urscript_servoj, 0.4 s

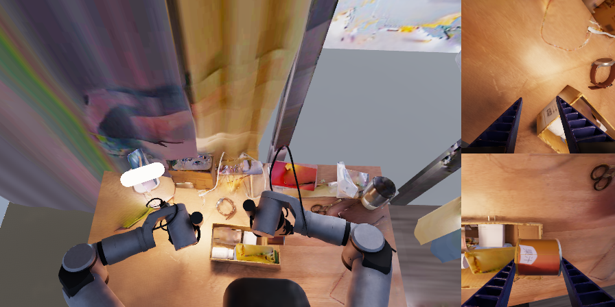R joints -79 -39 71 -95 -70 93 -16, 367 -117 142, 10 -18 -98, 1 -98 18, 61. L joints -57 60 -59 -114 59 82 -21, 370 198 125, 22 7 -97, 69 -72 10, 51. Camera 72 35 1328, 46 1 -89, 3 -100 0
servoj([-1.3735, -0.6736, 1.2456, -1.6611, -1.2280, 1.6180, -0.2876]) # right
rq_move(104) # right
servoj([-0.9921, 1.0545, -1.0344, -1.9827, 1.0237, 1.4390, -0.3738]) # left
rq_move(128) # left

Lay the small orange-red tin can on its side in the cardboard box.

servoj([-1.4355, -0.5945, 1.2877, -1.5788, -1.2570, 1.6276, -0.2245]) # right
rq_move(203) # right
rq_move(130) # left
